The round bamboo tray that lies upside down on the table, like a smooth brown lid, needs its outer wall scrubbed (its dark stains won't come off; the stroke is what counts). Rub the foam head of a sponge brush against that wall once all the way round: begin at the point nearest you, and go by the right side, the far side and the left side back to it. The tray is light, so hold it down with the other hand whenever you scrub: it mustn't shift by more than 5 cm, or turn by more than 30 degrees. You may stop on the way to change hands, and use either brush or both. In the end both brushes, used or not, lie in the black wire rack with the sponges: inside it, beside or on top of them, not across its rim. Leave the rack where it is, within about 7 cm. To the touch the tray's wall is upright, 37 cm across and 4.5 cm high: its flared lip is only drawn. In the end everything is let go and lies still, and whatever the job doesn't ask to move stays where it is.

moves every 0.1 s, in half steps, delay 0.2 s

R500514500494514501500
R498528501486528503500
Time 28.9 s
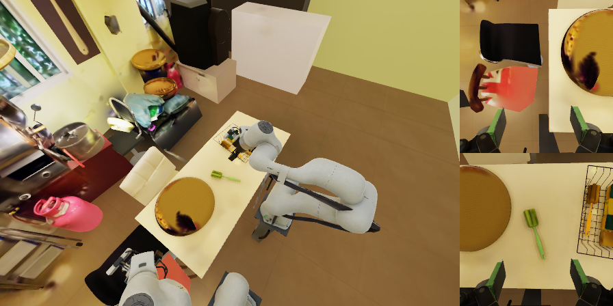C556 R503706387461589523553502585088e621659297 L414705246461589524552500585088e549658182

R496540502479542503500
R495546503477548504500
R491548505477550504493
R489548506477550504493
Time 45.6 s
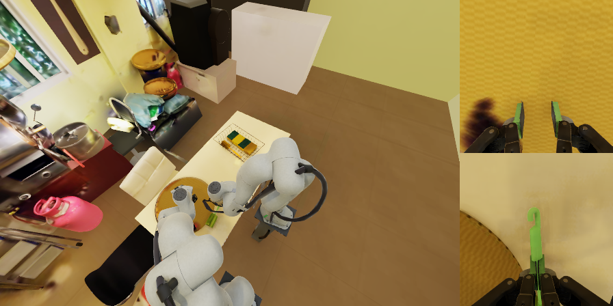C556 R482789337504600507586501449004e551634327 L427785333488598514577500564041e468645245

R479514487495542503496 L541586429486500487500
R480512488492532502497 L541586429486500487500
R481510490492520502497 L541586429486500487500
R480506493492510502497 L541586429486500487500
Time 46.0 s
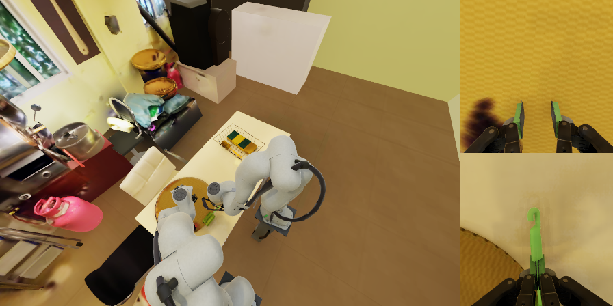C556 R482790336504600507575501434004e550634330 L427785333488598514577500564041e468645245

R479504495495508503497 L541586429486500487500
R479504495495506503497 L541586429486500487500
R479504495495506503497 L541586429486500487500
R479504495495506503497 L541586429486500487500
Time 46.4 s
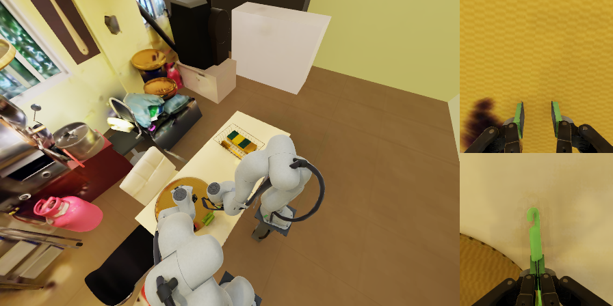C556 R482791336505600506573501432004e549635331 L427785333488598514577500564041e468645245

R480502497495504503497 L541586429486500487500
R483500498 L541586429486500487500
R487496501 L541586429486500487500
R489494501 L541586429486500487500
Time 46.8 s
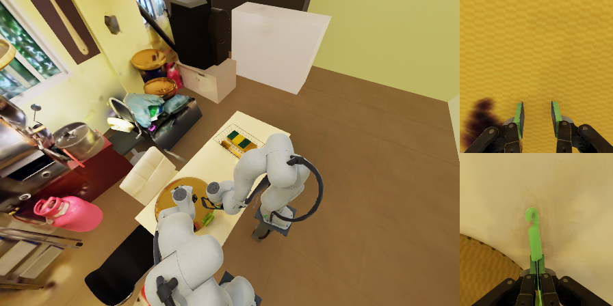C556 R481792335505600504572499431004e548635334 L427785333488598514577500564041e468645245

R490494503 L541586429486500487500
R493494504 L541586429486500487500
R493494504 L541586429486500487500
R497494527504492503496 L541586429486500487500
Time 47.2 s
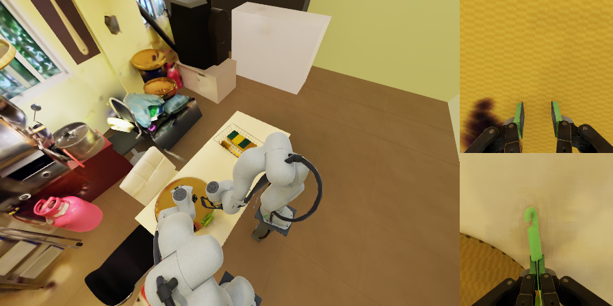C556 R480792335505600503572498430005e547635335 L427785333488598514577500564041e468645245

R499494548504482503496 L541586429486500487500
R499494576501470502496 L541586429486500487500
R500496600503464501496 L541586429486500487500
R503498601502466499496 L541586429486500487500
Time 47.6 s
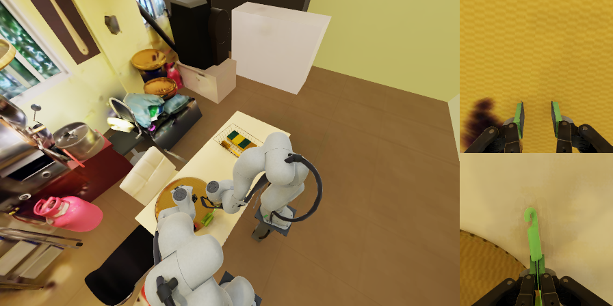C556 R479792337503600503575499434005e547635336 L427785333488598514577500564041e468645245

R500500603502466499496 L541586429486500487500
R492502602502462499495 L541586429486500487500
R489500593502466499495 L541586429486500487500
R481502590499464498495 L541586429486500487500
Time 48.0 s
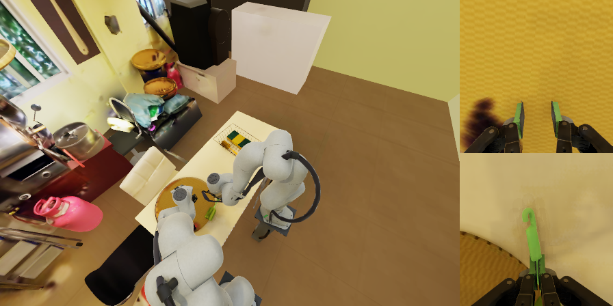C556 R478792351502600504586500448005e547636341 L427785333488598514577500564041e468645245

R474502590499462498495 L541586429486500487500
R474500581501466497495 L541586429486500487500
R467500582501464497495 L541586429486500487500
R457500580501460497495 L541586429486500487500
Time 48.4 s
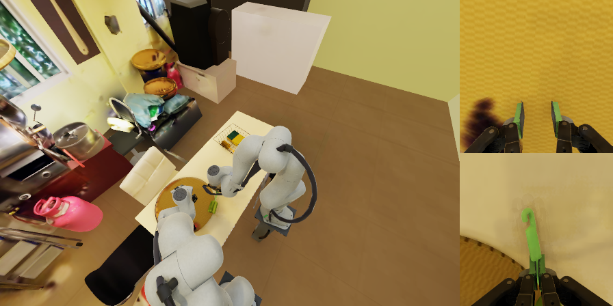C556 R475792364500600505594501465006e546638349 L427785333488598514577500564041e468645245

R461498567501464497495 L541586429486500487500
R454500566500462496495 L541586429486500487500
R446500564500458496495 L541586429486500487500
R452498554500464496495 L541586429486500487500
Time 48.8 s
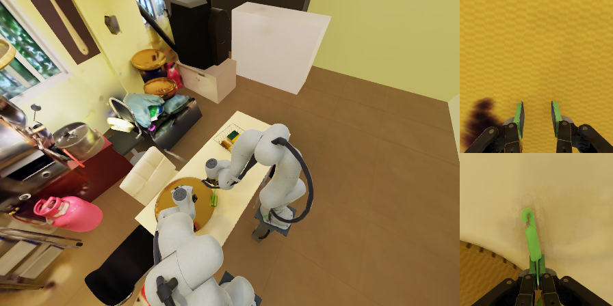C556 R470793377499600505599502484006e545641358 L427785333488598514577500564041e468645245

R443498554500462496495 L541586429486500487500
R436498554500458496495 L541586429486500487500
R442496543500462496495 L541586429486500487500
R434498541500460496495 L541586429486500487500
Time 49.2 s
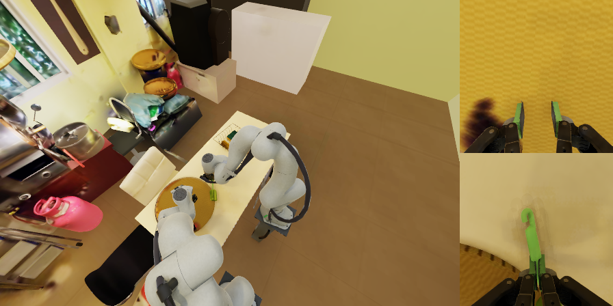C556 R462793386498600506600501502006e543645365 L427785333488598514577500564041e468645245

R427498538498456496495 L541586429486500487500
R435498527498460496495 L541586429486500487500
R427498522498458496495e467536527 L541586429486500487500
R421498518500454496495e462540526 L541586429486500487500
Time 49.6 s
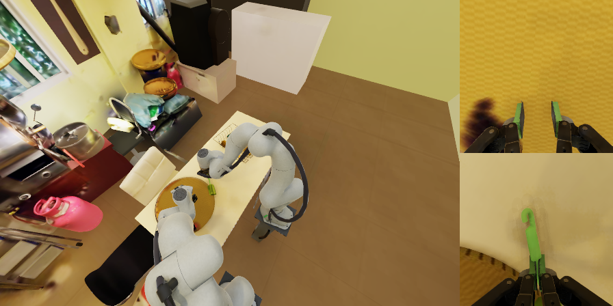C556 R454792394497600506599502517006e541650371 L427785333488598514577500564041e468645245

R428498510500458496495 L541586429486500487500
R421498505499456494495 L541586429486500487500
R415498503499452494495 L541586429486500487500
R424498499499458494495 L541586429486500487500
